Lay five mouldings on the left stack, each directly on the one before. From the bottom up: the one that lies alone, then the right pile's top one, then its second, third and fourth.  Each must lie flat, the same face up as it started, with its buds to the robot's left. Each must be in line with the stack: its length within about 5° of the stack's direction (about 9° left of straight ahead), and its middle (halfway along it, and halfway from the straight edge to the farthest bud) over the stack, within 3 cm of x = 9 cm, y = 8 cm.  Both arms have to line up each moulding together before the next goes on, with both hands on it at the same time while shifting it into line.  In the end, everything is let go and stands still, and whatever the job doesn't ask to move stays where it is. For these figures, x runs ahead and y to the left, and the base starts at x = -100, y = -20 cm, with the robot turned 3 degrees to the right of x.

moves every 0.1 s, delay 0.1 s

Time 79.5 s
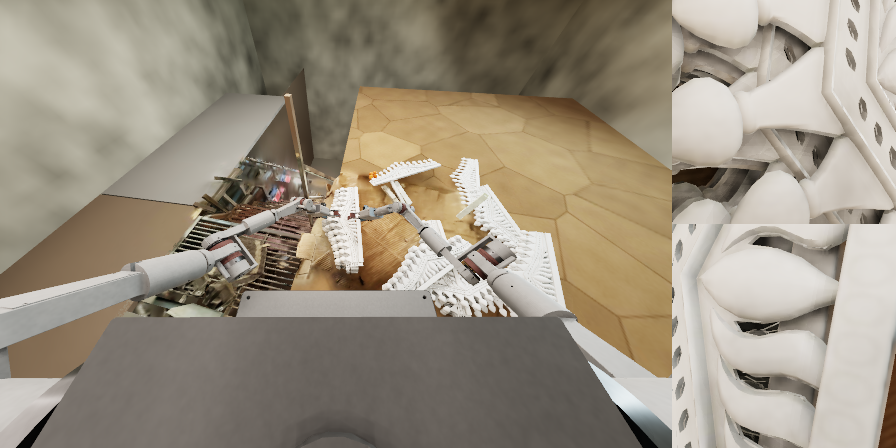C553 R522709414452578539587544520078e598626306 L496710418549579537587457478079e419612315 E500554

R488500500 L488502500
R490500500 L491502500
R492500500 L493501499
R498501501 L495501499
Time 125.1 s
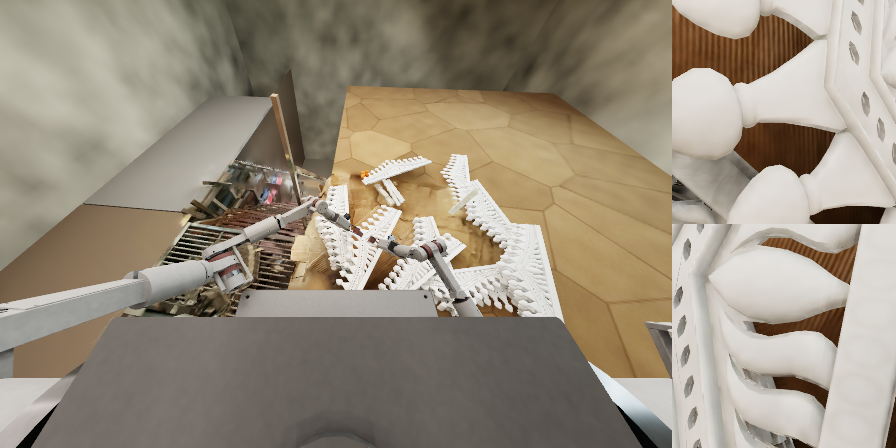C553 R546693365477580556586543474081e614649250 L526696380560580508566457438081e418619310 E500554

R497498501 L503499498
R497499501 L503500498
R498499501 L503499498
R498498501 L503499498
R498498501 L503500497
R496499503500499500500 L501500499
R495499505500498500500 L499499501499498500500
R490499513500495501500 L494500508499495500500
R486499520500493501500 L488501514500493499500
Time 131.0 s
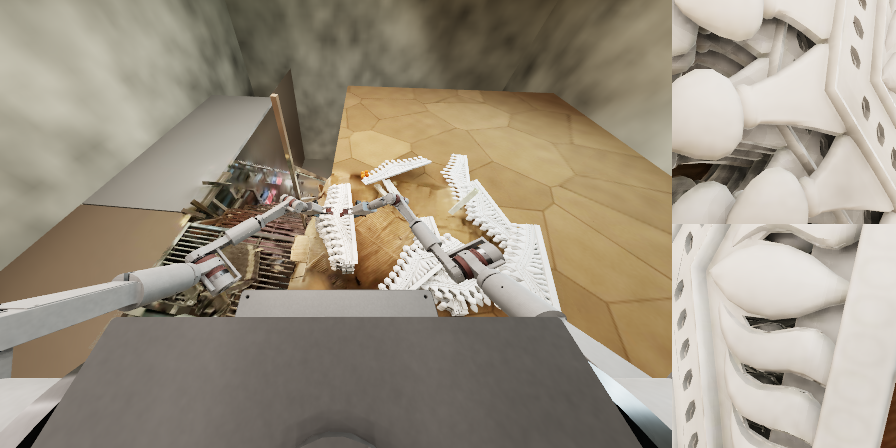C553 R512700412449579533586544526081e588625306 L486703415546579540589456485081e405621308 E500554

R487499500 L490500499
R491500500 L493500500
R494500499 L496501500
R499501499 L497501500
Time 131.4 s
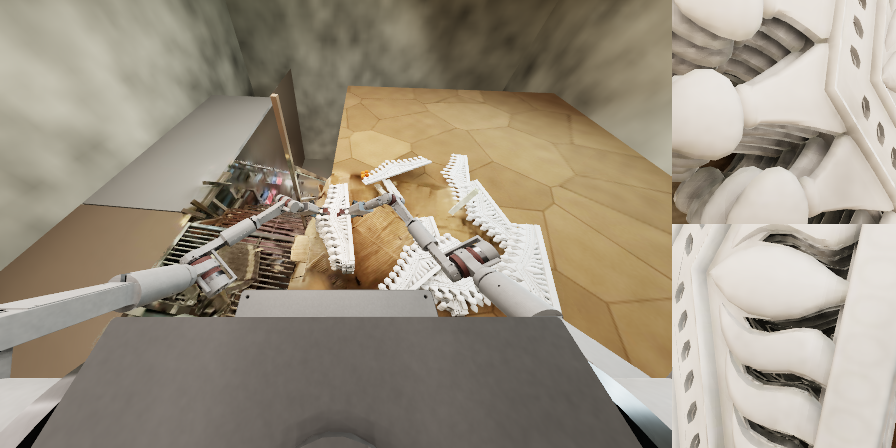C553 R508700412449579533586544526081e586624307 L482703415546580540589456485081e402622307 E500554

R502501500 L497501500
R505499500 L494500499
R508498500 L492498499
R507492501 L493492500
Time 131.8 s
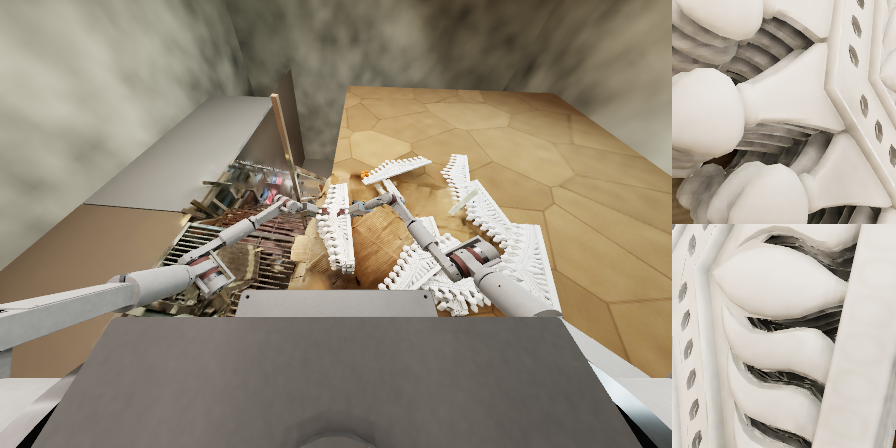C553 R509699412449579533586544527080e587624307 L481702414547579540588456485079e400622306 E500554

R507486501 L493487500
R504481501 L496481500
R502478501 L498478500
R500482500 L500483500
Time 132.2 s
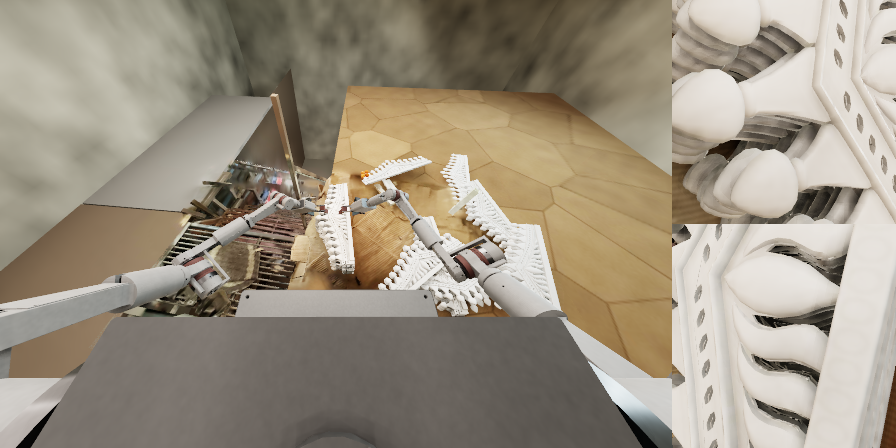C553 R511692412449579532585544527080e590625307 L480695413547579539588455485079e397622306 E500554

R500488501 L499489501
R500495501 L499495500
hold
hold
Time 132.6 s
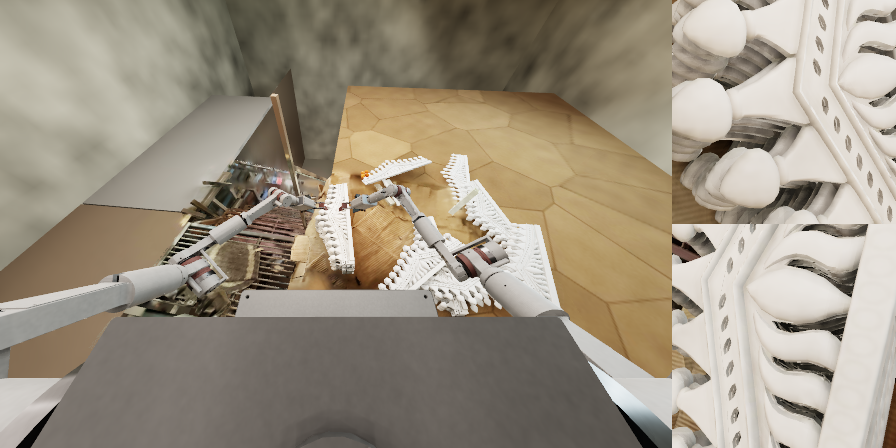C553 R511689412449579533585544527080e592624307 L480691414547579539588455485079e396621307 E500554

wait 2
B499502494
B498502488
B497503484
B496503482
B496504480
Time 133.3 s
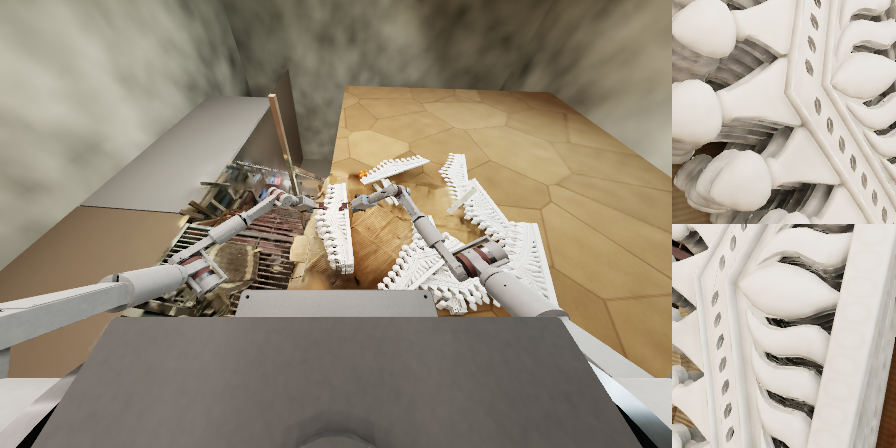C553 R511689412449579533585544527080e591624307 L479691414547579539588455485079e395621306 E500554

B495504479
B495504479
B495504479
B495503479
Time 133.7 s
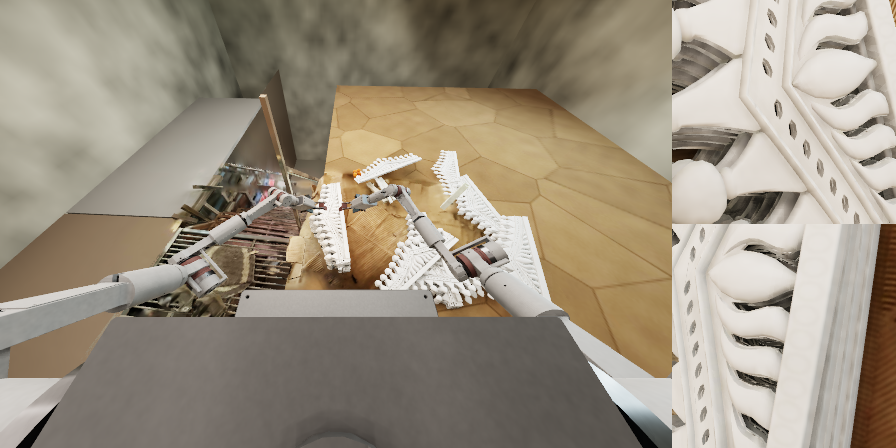C553 R511689412449579533585544527080e591624307 L479691414547579539588455485079e395621306 E500554

B495503479
B495503479
B499502479
B503500479
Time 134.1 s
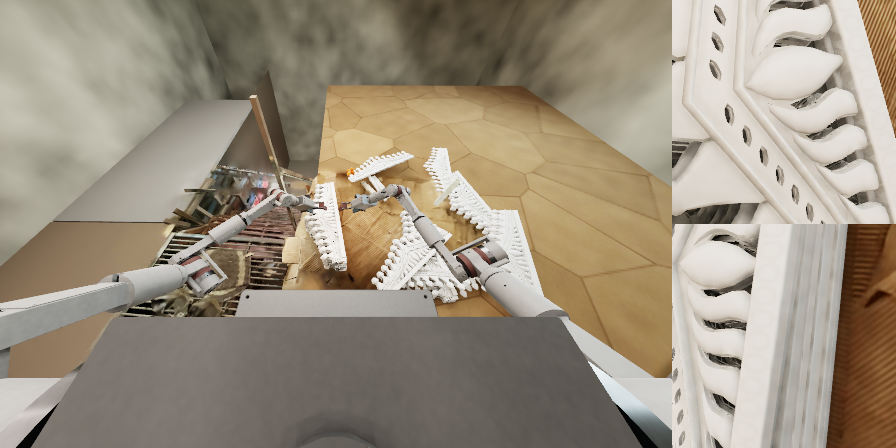C553 R511689412449579533585544527080e592624308 L479691414547579539588455485079e395621307 E500554

B506498480
B508497479
B509495479
B510495479
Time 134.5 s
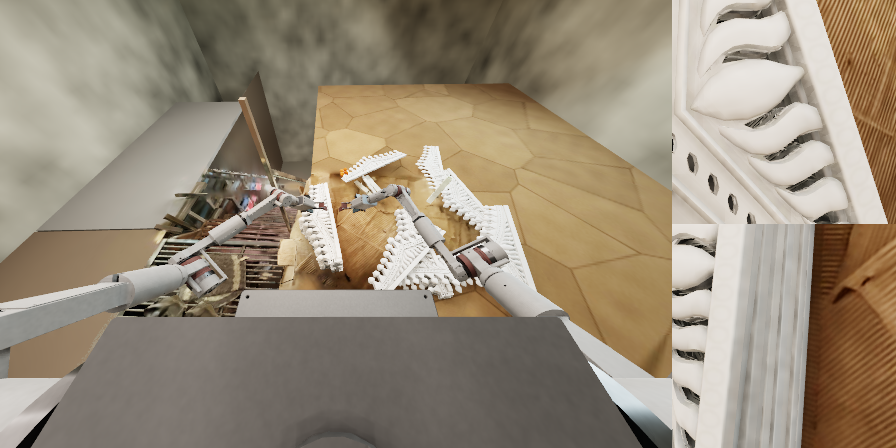C553 R511689412449579533585544527080e592624307 L479691414547579539588455485079e395621307 E500554

B510494479
B510494479
B510494479
B510495479
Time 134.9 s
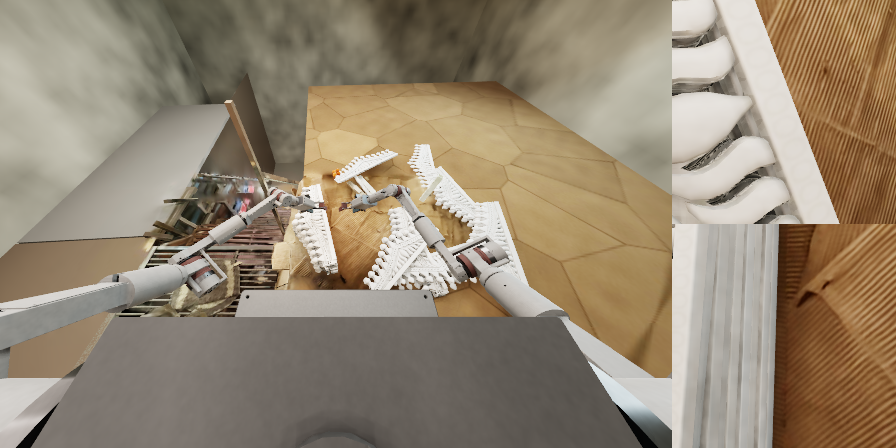C553 R511689412449579533585544527080e591624307 L479691414547579539588455485079e395621306 E500554

B510495479
B510495479
B509495479
B509494480
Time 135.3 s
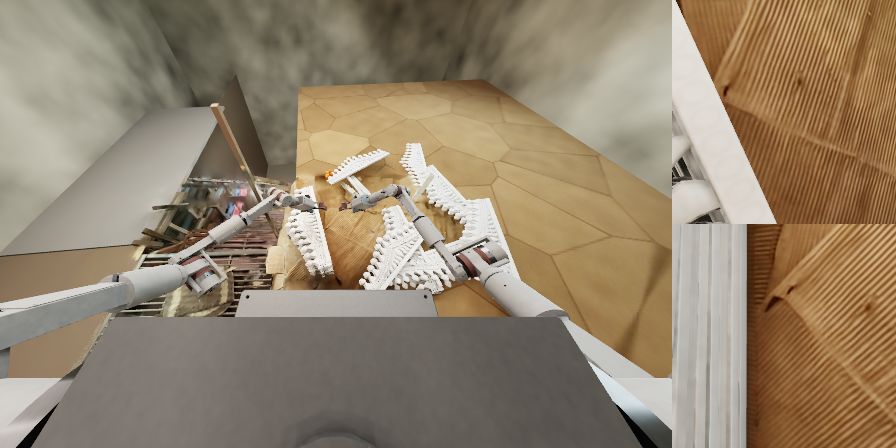C553 R511689412449579533585544527080e591624307 L479691414547579539588455485079e395621306 E500554

B509494479
B510494479
B510494479
B510495479
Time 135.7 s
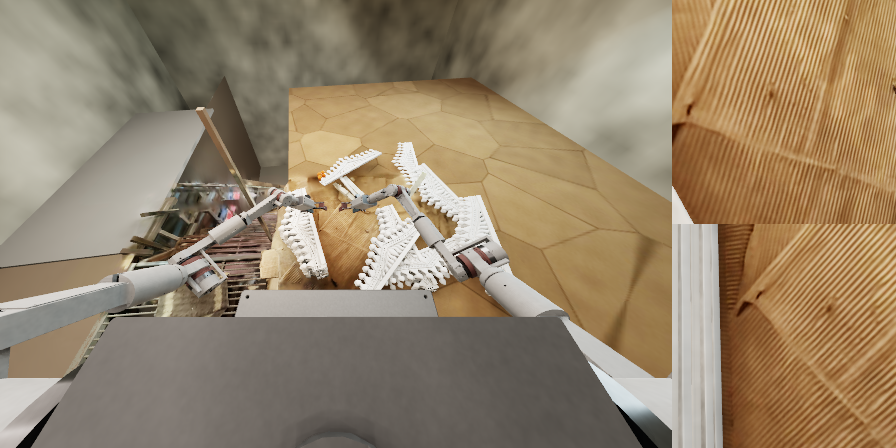C553 R511689412449579533585544527080e591624307 L479691414547579539588455485079e395621306 E500554

B510495479
B510495479
B510495479
B510494479
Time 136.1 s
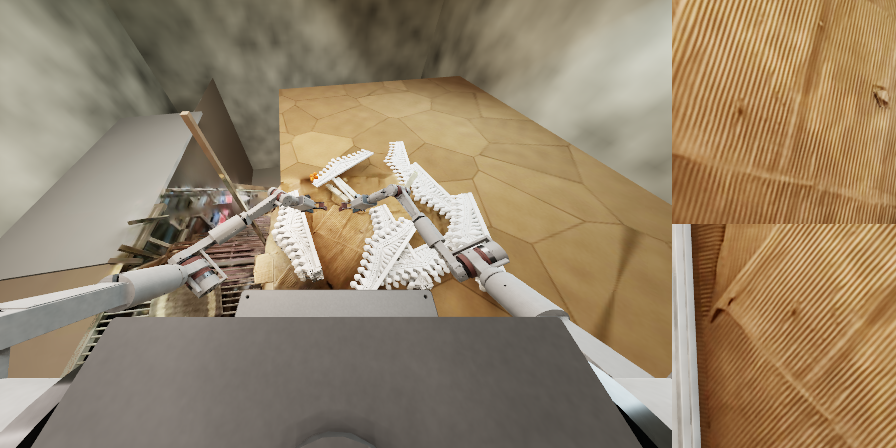C553 R511689412449579533585544527080e591624307 L479691414547579539588455485079e395621306 E500554

B510494479
B510494479
B510495480
B510495479
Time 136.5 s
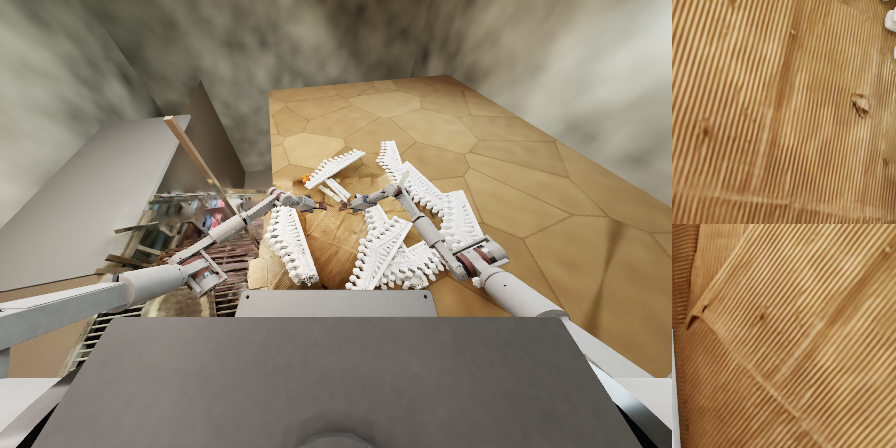C553 R511689412449579533585544527080e591624307 L479691414547579539588455485079e395621306 E500554

B510495480
B510495479
B510495479
B510495479
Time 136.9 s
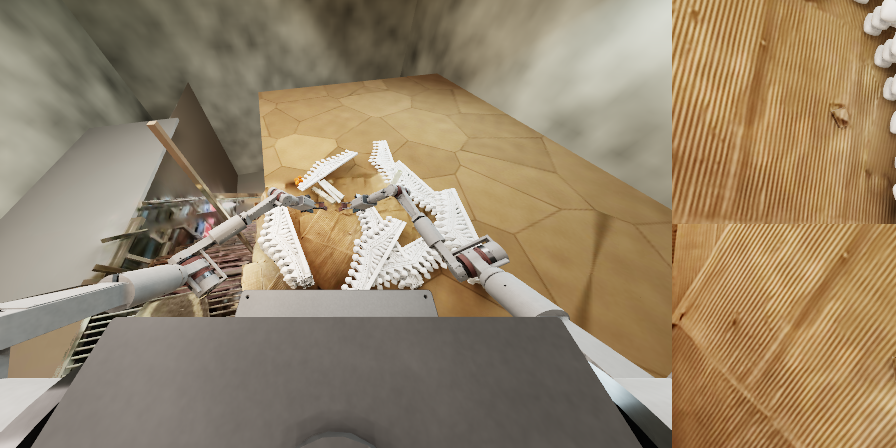C553 R511689412449579533585544527080e591624307 L479691414547579539588455485079e395621306 E500554

B510494479
B507496485
B504497490
B502498495
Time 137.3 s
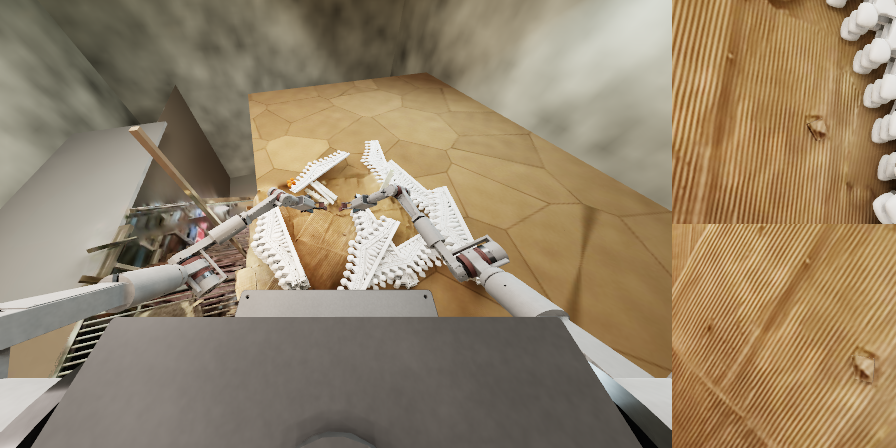C553 R511689412449579533585544527080e591624307 L479691414547579539588455485079e395621306 E500554

hold
hold
hold
hold
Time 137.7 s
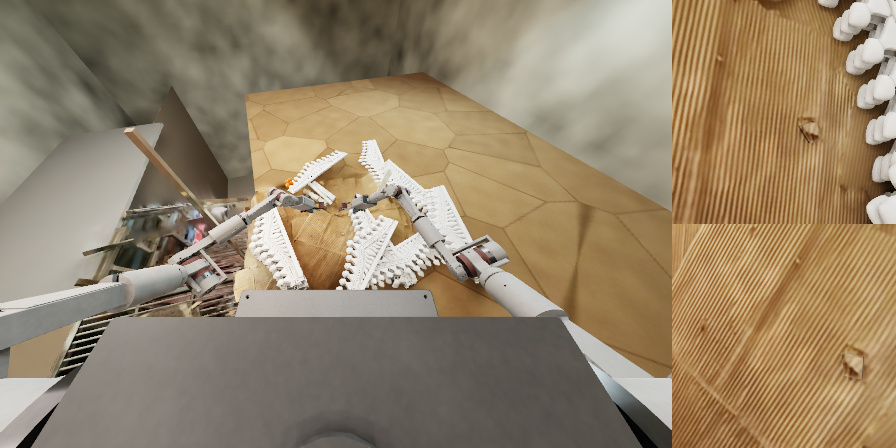C553 R511689412449579533585544527080e593626306 L479691414547579539588455485079e396621306 E500554

hold
R504502495 L504502497
R507503491500502500500 L508503495500502500500
R518509477500508500500 L520508485500508500500
R527514464500512500500 L530512477500512500500
R532518457500513500500 L534513474500513500500
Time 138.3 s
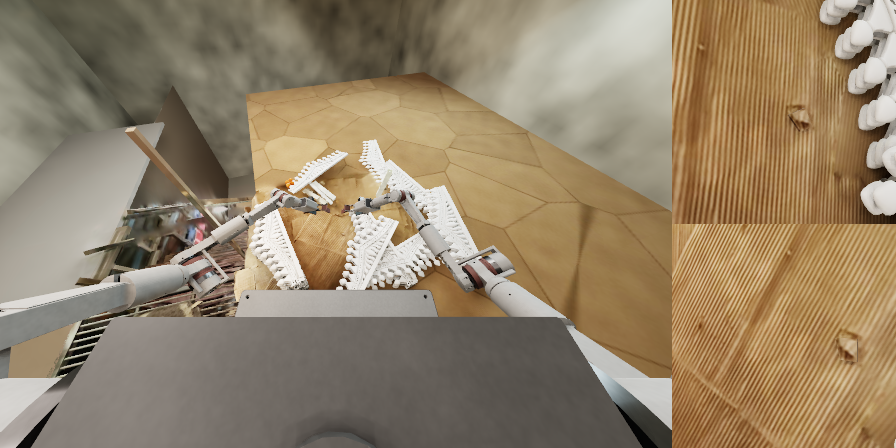C553 R518691404452579539588545517080e599633296 L487694409550579535586456475079e398622307 E500554

R534519454500514500500 L537514472500514500500
R534519452499514500500 L538515471500514500500
R534518452500514500500 L538515471499514500500
R534519453500514500500 L537514471499514500500
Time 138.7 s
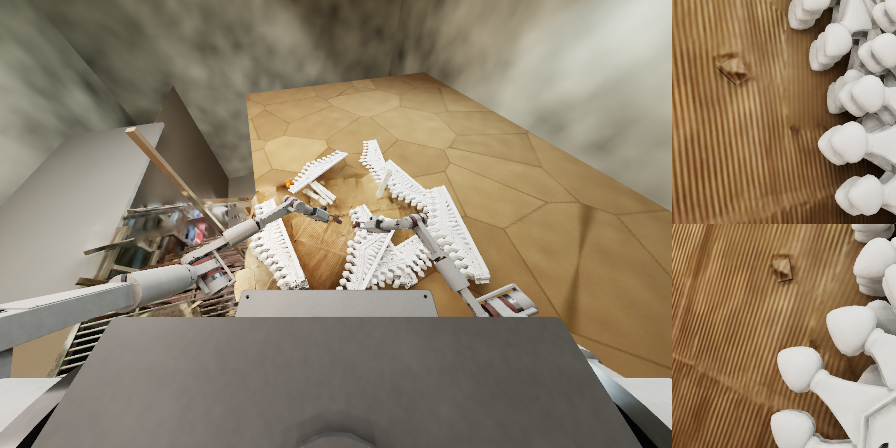C553 R533698384462579548589545498080e611644272 L503701396557579522579456457079e406622308 E500554

R534519452499514500500e521512445 L538513472500514500500
R532518455499514500500e517508448 L536515473500513500500
R529519458500512499500 L534515475500512500500
R518520472500508500500 L523517483500508500500
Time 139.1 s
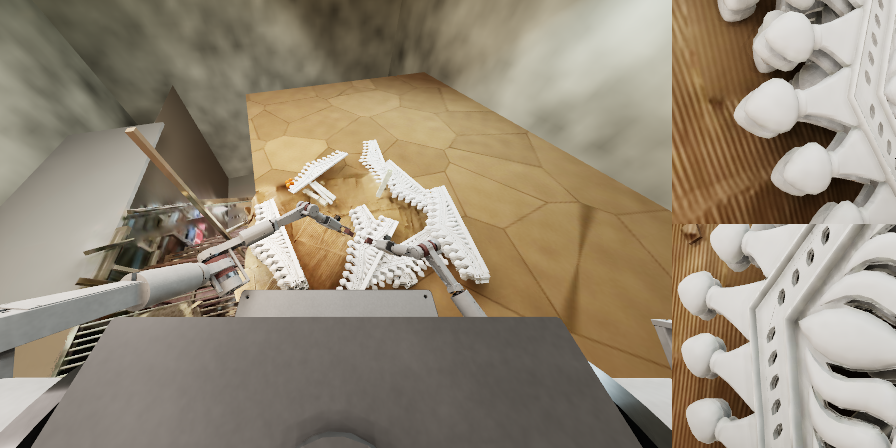C553 R547705366473579555587545479080e618648252 L519708384560580510569456442079e417620309 E500554

R509522485499504500500 L513518491500504500500
R504515494 L506513496
R500508498 L501507500
R500503500 L500503501
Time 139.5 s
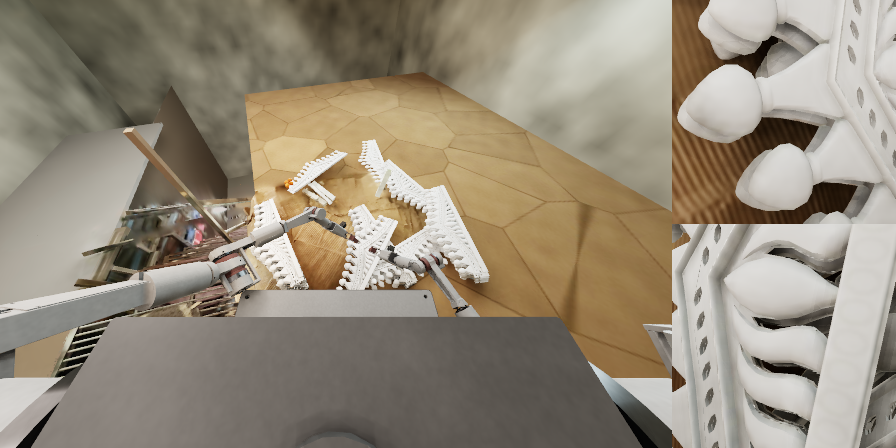C553 R549710362475579556586545475080e619649244 L522713381560580508566456439079e423619309 E500554

hold
hold
hold
R499503500 L501504499
R499505500 L502506498500501499500
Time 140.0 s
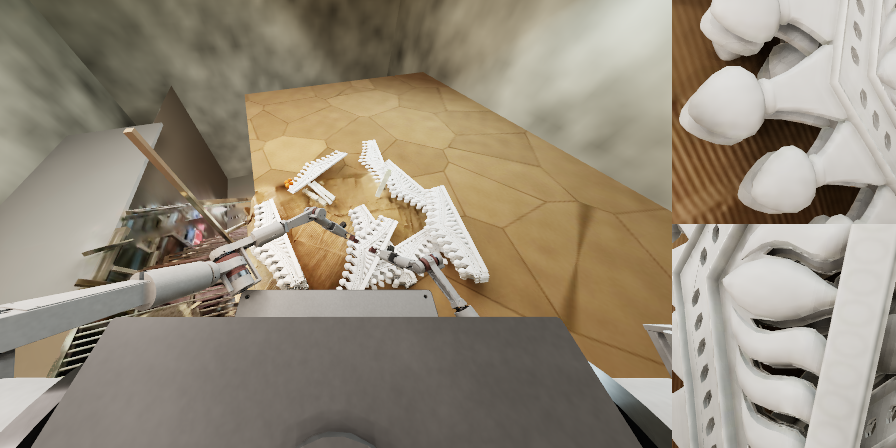C553 R549711362475579556586545475080e618649244 L522714382560580508566456439079e424619309 E500554

R498508501 L504510498
R497510501 L504513498
R498509501 L504510498
R498507501 L503507498e508493504
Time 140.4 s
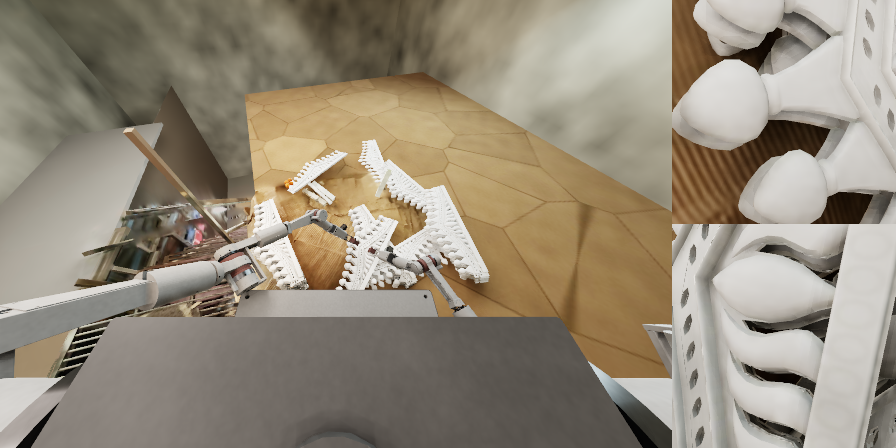C553 R549714363475579556586545475080e617649244 L524718381561579507565456439079e428618309 E500554

R497505502 L503504498e505494504
R496502502 L502502498
R495500503 L504500497
R494499503 L506499497e504500500
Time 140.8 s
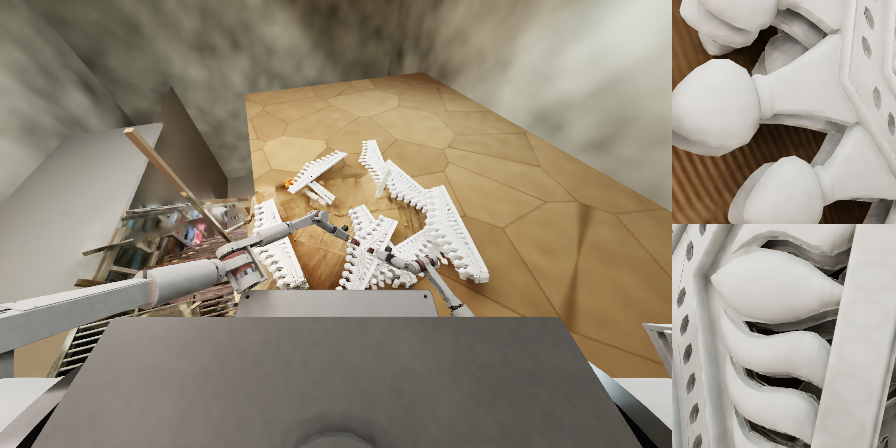C553 R547715364475579556586545475080e616649245 L526718380561579507565455439079e429617310 E500554

R493497504 L507498496e503500499
R493496504 L506497496
R495491503 L504491497
R496485502 L503486497
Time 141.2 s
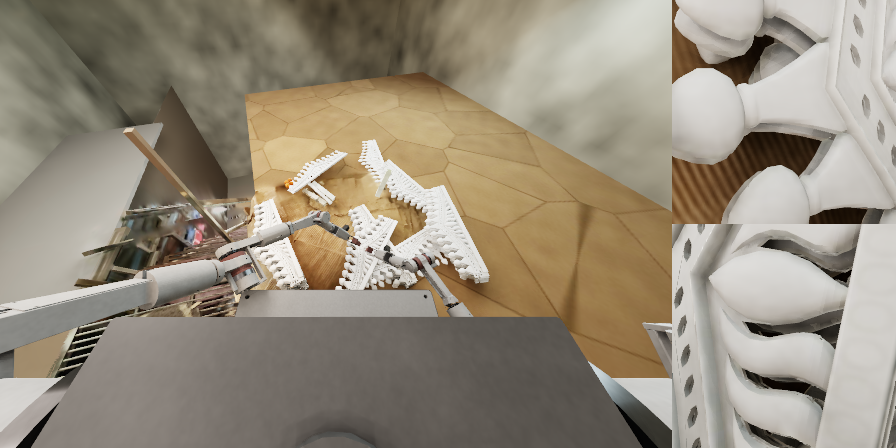C553 R547715365477580555586543473081e614649247 L526717380560580508566457439080e426617310 E500554

R497471502 L503474498
R498460502 L503462498
R498456503 L502458499e485504500
R497455502 L502457499e490504499
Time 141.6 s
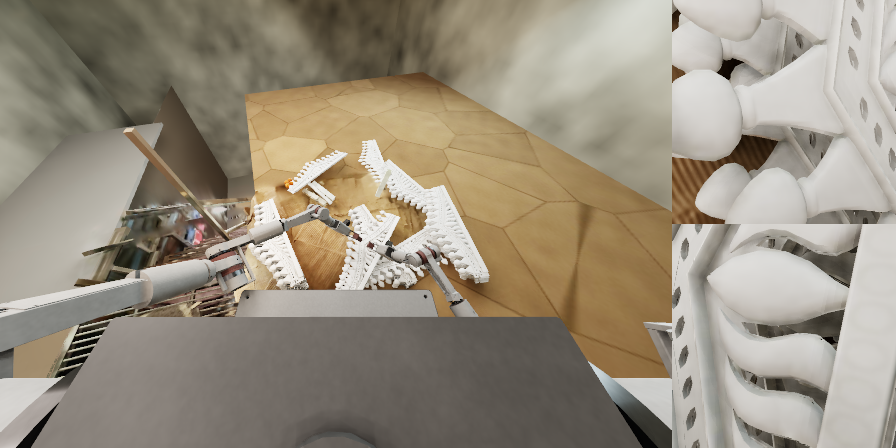C553 R547700365477580555586543473081e615649249 L526702380559580508566457439081e420618311 E500554

R497466502 L503468499
R498477503 L503479499
R498488502 L503490498
R497495502 L502497498
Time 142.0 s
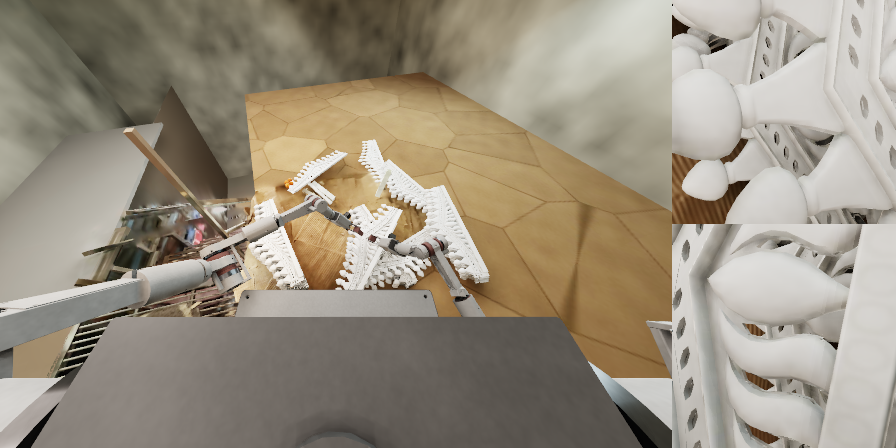C553 R547690365477580555586543474081e615649251 L526692380560580509566457439081e417618311 E500554

R497498501 L502499498
R498499501 L503500498e505502498
R498499501 L503499498e506502498
R498499500 L503499497
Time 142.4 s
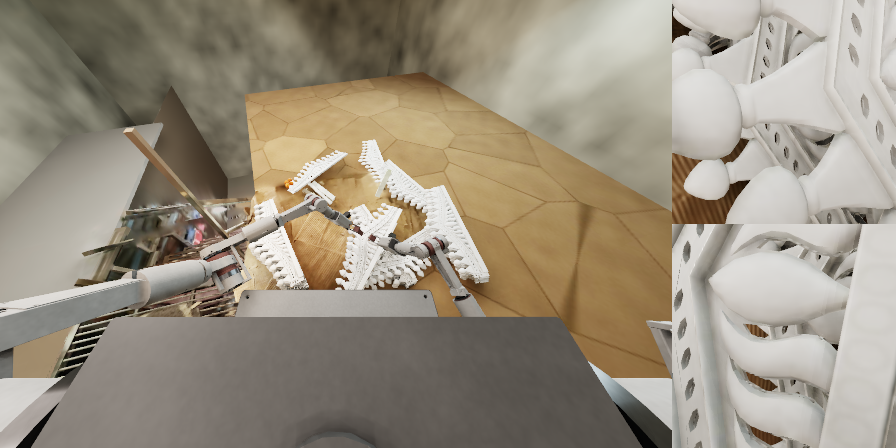C553 R546690365477580555586543474081e615649251 L526692380560580508566457439081e417619310 E500554

R498498500 L503500498
R498498501 L503500498
R498499501 L503499498
R498499501 L503499498
R498499501 L503499498
R498499501 L503499498
R497499500 L503499498
R498499500 L503500498 B499501506
R498498501 L503500498 B497502511
R498498501 L503499498 B496502516
R498499501 L503499498 B494503519
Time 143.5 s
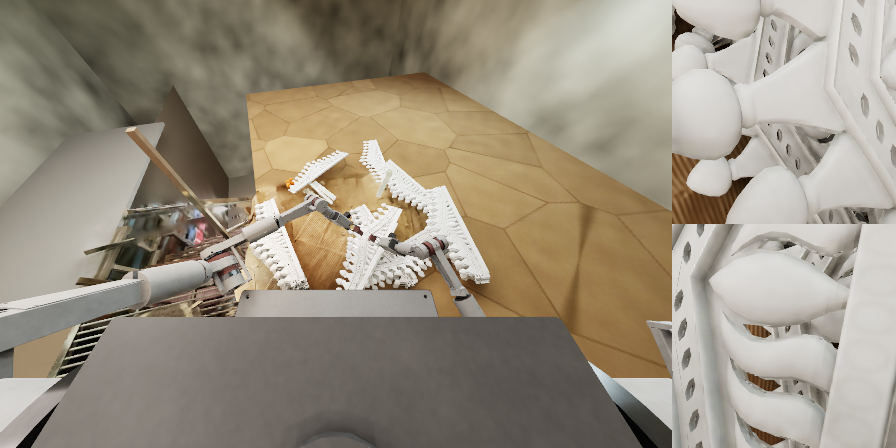C553 R547690365477580555586543474081e615649251 L526693380560580508566457439081e417619310 E500554

R497499501 L503499498 B494503520
R497498501 L503499498 B493504521
R498499500 L503499498 B493504521
R498499500 L503499498 B493504521
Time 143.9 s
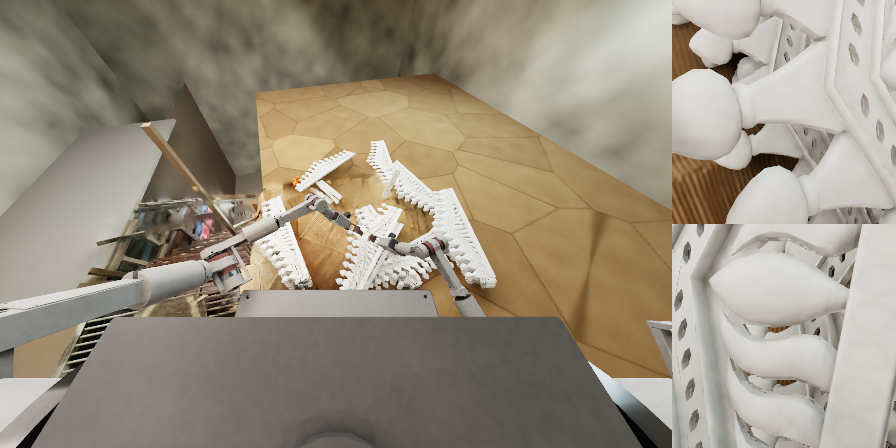C553 R546690365477580555586543474081e615649251 L526693380560580508566457439081e417619310 E500554

R498498501 L503500498 B493504521
R498499501 L503500498 B493504520
R497499501 L503499498 B493504520
R498498501 L503499498 B493504520
